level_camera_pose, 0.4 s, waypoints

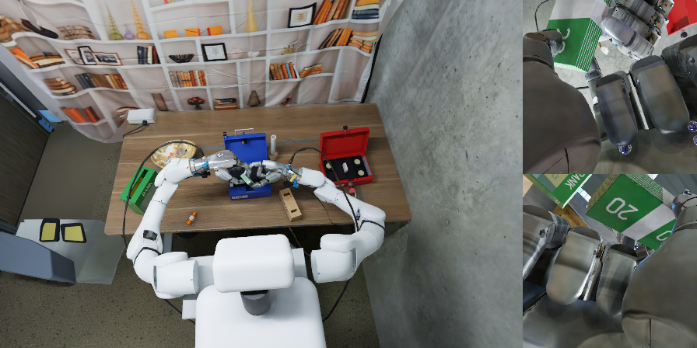R -55 1074 549, -78 13 -62, 63 4 -78, 47, tips -59 -132 237, -59 -191 236, -27 -142 136, -6 -143 132, 16 -145 129. L -73 1046 541, 68 65 -34, 65 -31 70, 19, tips -46 155 224, -45 183 226, -21 153 128, 0 156 123, 20 157 118. Camera 1345, -1 88 47, 100 1 0
R486768387422513438563504422047t500500500i500500500m500500500r500500500l500500500 L482761385568565466565469570019t500500500i500500500m500500500r500500500l500500500

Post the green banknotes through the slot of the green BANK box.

R486768387422513438562504422005 L482761385568565466564469570000t501502499i501498499
